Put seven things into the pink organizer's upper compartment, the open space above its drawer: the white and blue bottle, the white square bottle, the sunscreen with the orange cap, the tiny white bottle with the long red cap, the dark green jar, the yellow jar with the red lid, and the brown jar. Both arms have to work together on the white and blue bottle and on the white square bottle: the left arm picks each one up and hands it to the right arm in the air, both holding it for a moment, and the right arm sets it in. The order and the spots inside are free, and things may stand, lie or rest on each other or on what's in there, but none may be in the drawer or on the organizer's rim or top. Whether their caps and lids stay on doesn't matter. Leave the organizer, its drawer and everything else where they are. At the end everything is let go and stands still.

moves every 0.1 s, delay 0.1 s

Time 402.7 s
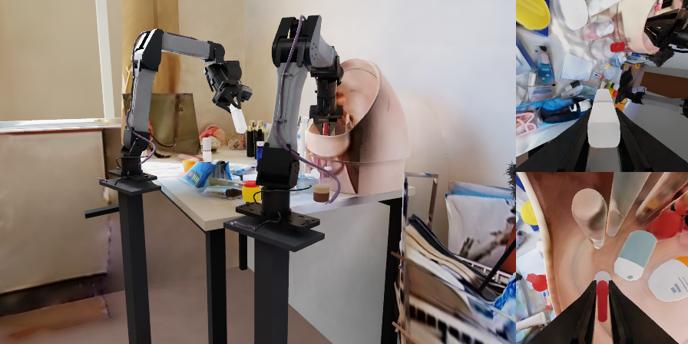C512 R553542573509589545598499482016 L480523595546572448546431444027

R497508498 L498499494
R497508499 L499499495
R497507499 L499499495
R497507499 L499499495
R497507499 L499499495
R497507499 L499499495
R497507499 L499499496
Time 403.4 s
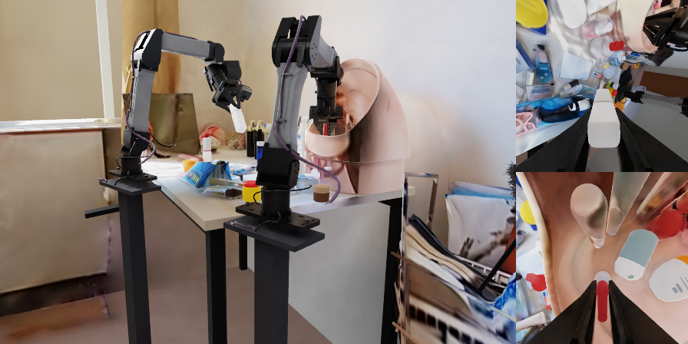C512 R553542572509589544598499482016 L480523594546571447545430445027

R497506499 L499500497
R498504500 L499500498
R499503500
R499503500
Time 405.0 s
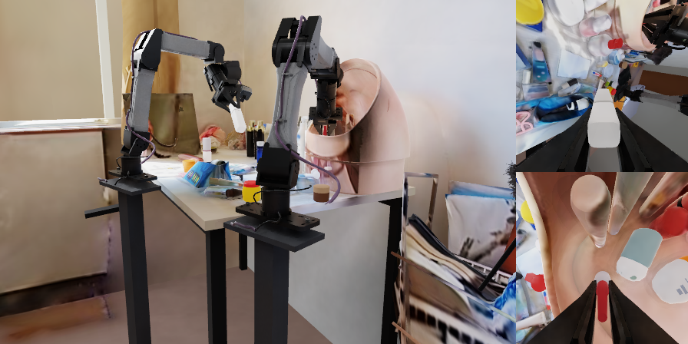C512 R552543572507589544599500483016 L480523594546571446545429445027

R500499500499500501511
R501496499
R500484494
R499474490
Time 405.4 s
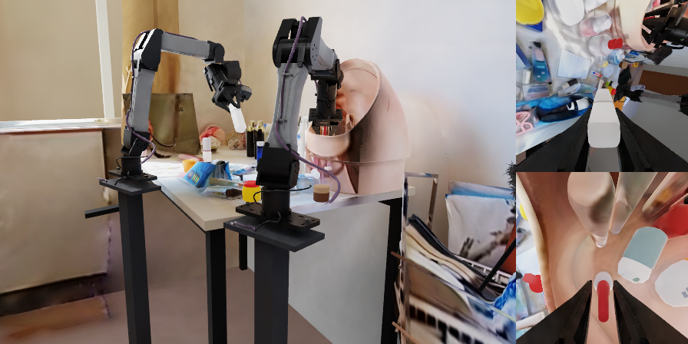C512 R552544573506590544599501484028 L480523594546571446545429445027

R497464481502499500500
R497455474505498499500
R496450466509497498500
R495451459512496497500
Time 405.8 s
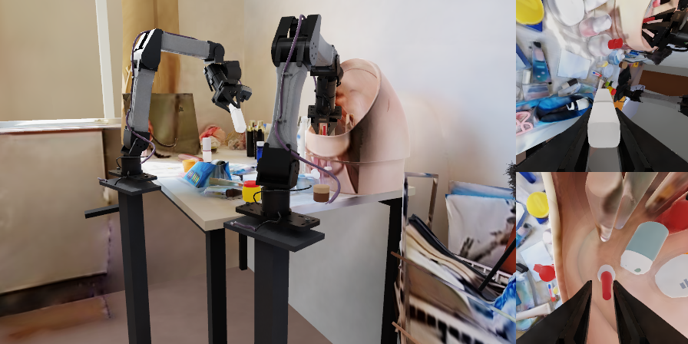C512 R550538568504589545599502487028 L480523594546571446545429445027

R493459456512495498500
R491466459513494498500
R486470464514493498500 L505500490499502498490
R481471467514493498500 L510500480497504497490
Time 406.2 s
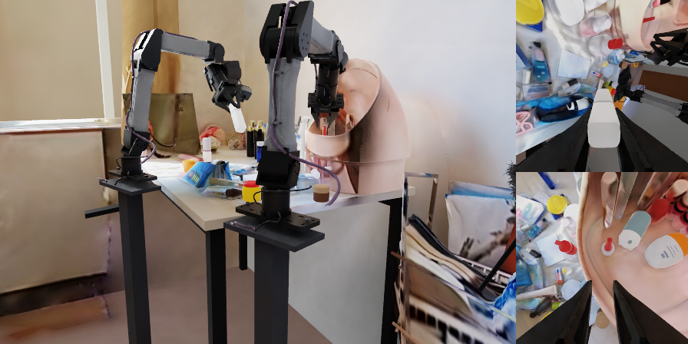C512 R547531553501585552600504491028 L480523593545571446545429445027

R474471472514494497508 L516499469495507495490
R471473476514494497508 L521497466494507493490
R468476478513495497509 L523497465494506492490
R466479480512496498505 L524496465493506492490
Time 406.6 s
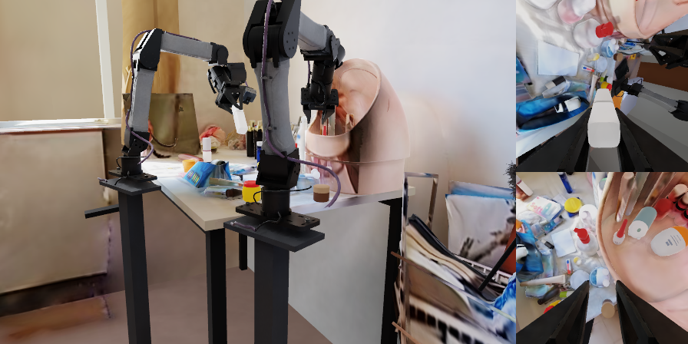C512 R540527545499580559600504496036 L483524582542567438537426445027

R464480481512496498507 L525495466493506491490
R465481481511497499505 L526494466493506490490
R466482480511498499507 L527496466493506491490
R466482480511499499505 L527497465492506491490
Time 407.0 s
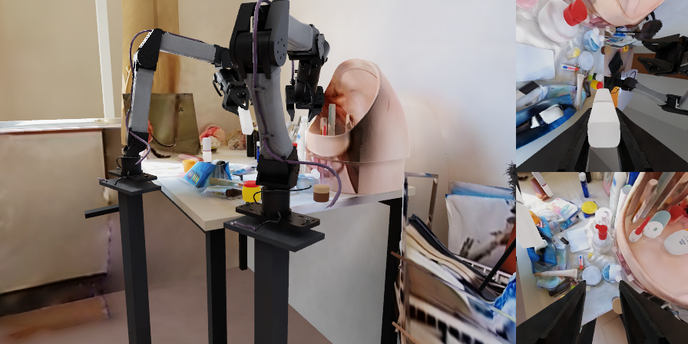C512 R526524537495575566600502505046 L489523568539559429525419447027

R467484479511500500507 L528496465492506491490
R471484480510501499505 L528499468492505493490
R483487486508503499500 L524500479494503495490
R488489488506504500505 L523503483494502496490
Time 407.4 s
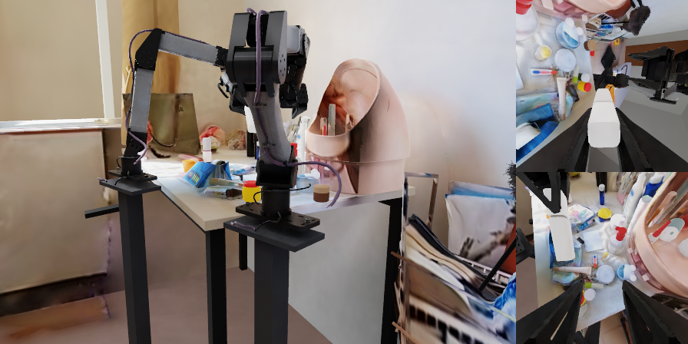C512 R513522531490569572599501512053 L494521556537551423514415450027

R491491489505505500505 L522505486495502496490
R489491488505504500500 L521505485495502496490
R491491489505504499500 L519505486496502497490
R497490491505505499500 L516505490496501498490
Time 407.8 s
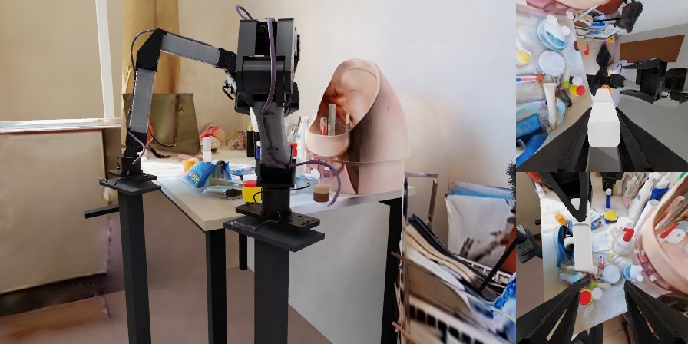C512 R508521528489567574599501514057 L498521550536547420510412453027

R500492492504506500500 L515506494497501498490
R501493492504506500500 L515506495497501499490
R499495492503505500500 L515507494497501499490
R498493492504504500500 L515506493497501499490
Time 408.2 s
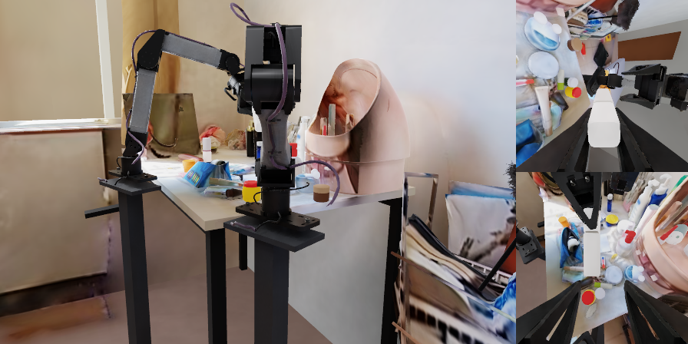C512 R506520527490565576599501513057 L499521548535545418508411454027

R499492492504504500500 L515503493498501497490
R501492493504505500500 L514503495498500497490
R503493494503505500500 L513503498
R505494496503505500500 L512504500
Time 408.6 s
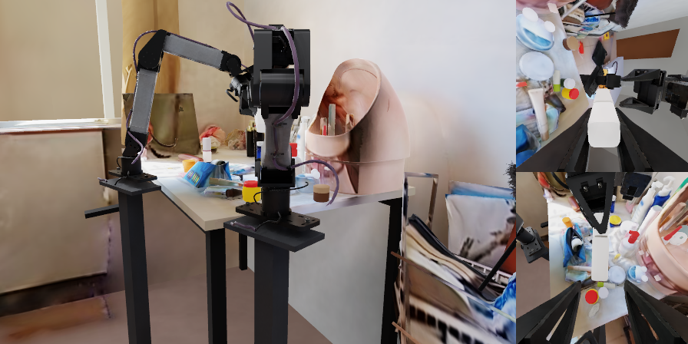C512 R504520525488564576599501514057 L500521546534544417506411455027

R506494496503505500500 L511505501
R505493496503504500500 L510506501
R505492497503504500500 L509506501
R505492497503504500500 L509506501
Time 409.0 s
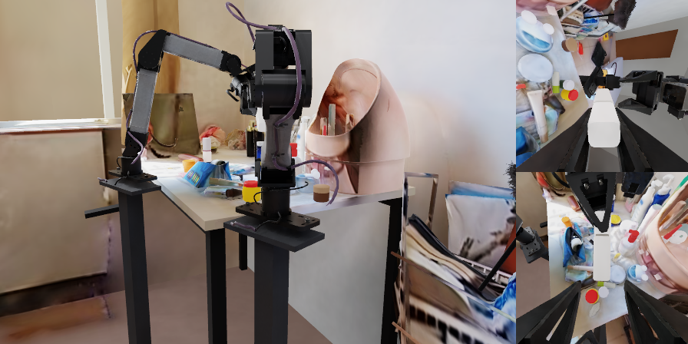C512 R504520525489564576599501514057 L501521545535543417505411456027

R505492497503504500500 L509506501
R505492497503504500500 L509506501
R505492497503504500500 L509506501
R504492497503503499500 L508506501
R503494498503502499500 L506504501
R502495499 L503501501
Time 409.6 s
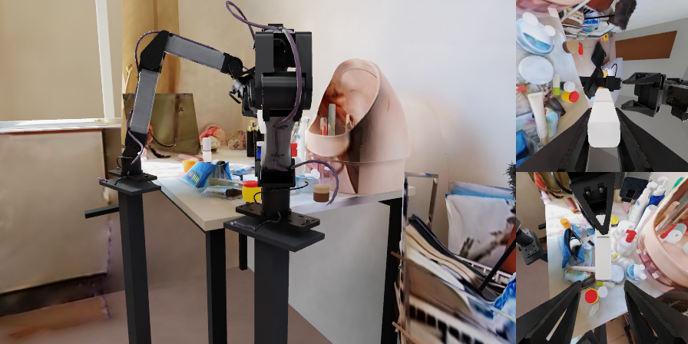C512 R505519524491563577599500511057 L503522546535543417506410456027

R501496500
R500497500
R500497501
R500497501
R500497501
R500497501
R500497501
R500497501
R500497500
R500497500
R500497501
R500497501
R500497501
R499498516504498500500
R498499529507497501500
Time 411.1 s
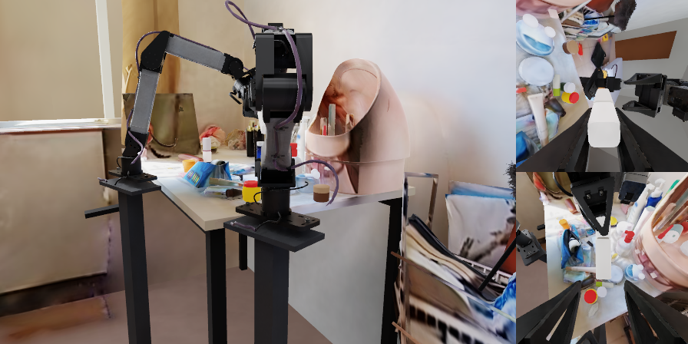C512 R505519524492562578599500510057 L503522546535543417506410456027

R498500529507497500500
R498508529505497500500
R499508526505497499500
R500506521504498499500
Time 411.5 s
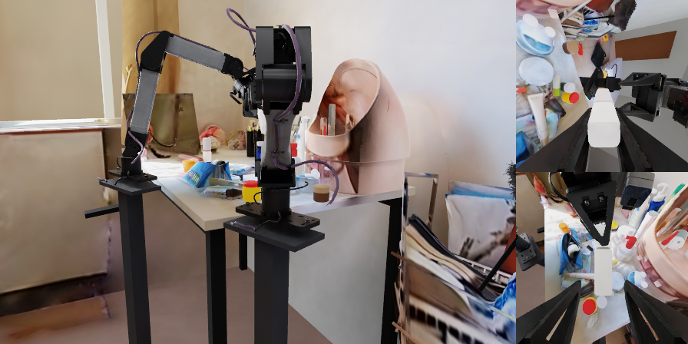C512 R504521531491560579599500511057 L503522546535543417506410456027

R500508518503498499500
R499507516503498499500
R499508514
R499508513
